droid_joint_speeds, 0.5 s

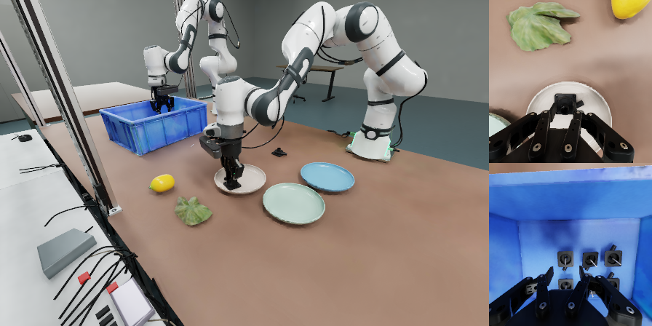R joints 48 10 -40 -136 10 142 -94, 494 -463 117, -1 0 -100, 100 8 -1, 62. L joints -37 44 11 -92 -10 135 -6, 623 214 34, 0 0 -100, -27 -96 0, 40. Camera 1082 696 479, -64 -59 -49, -67 74 0

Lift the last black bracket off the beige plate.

[0.03, -0.28, 0.04, 0.08, -0.28, -0.29, 0.16, 0.31, 0.00, 0.00, 0.00, 0.01, 0.00, -0.02, 0.00, 1.00]
